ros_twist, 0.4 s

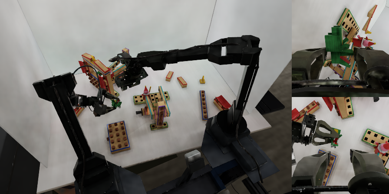R 335 69 240, 36 24 -90, 23 -96 -17, 37. L 371 133 106, 2 -84 -55, 41 -49 77, 51. Camera -220 190 828, 60 -24 -76, -38 -92 -1

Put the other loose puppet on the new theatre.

right_twist: {linear: {x: 0.018, y: 0.062, z: -0.106}, angular: {x: 0.00, y: -0.08, z: 0.17}}
right_gripper: {position: 0.037}
left_twist: {linear: {x: -0.030, y: 0.019, z: 0.053}, angular: {x: -0.95, y: 0.93, z: 0.97}}
left_gripper: {position: 0.009}
